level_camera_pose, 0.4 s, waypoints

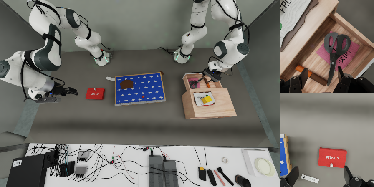R -534 636 224, 3 100 4, -100 3 -6, 89. L 567 792 412, 1 100 -1, -68 2 73, 63. Camera 1054, -4 94 33, 100 4 0
R366659306503600504400503494089 L642698353501600499432502573063

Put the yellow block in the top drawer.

L639690329500600500403500523086
